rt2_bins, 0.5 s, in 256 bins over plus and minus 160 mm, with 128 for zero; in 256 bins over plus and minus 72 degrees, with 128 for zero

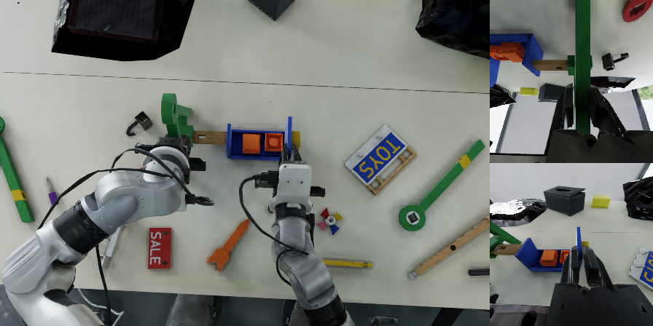R 360 -36 77, 97 5 -25, 5 -100 1, 7. L 353 152 95, 66 4 -75, -6 100 0, 16. Camera 145 19 834, 24 2 -97, 10 -100 0

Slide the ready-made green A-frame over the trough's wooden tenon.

0 128 128 128 128 128 128 255 128 123 128 128 128 128 255
